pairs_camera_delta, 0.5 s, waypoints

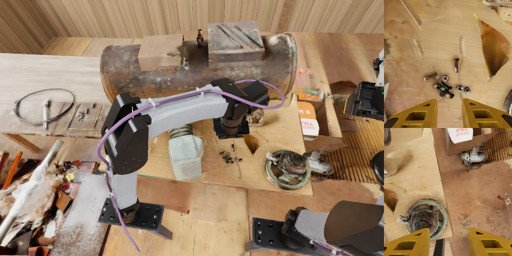R 403 -41 469, 22 15 96, 94 24 -25, 29. L 128 22 667, 15 35 92, 99 -8 -13, 17. Camera 694, -7 -55 -83

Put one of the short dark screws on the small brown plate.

R: position x=-1 y=+0 z=-1 rotation rx=-0.1 ry=-0.2 rz=+0.0 | L: position x=+31 y=+11 z=+38 rotation rx=+1.8 ry=-1.3 rz=-3.4 grip=-1
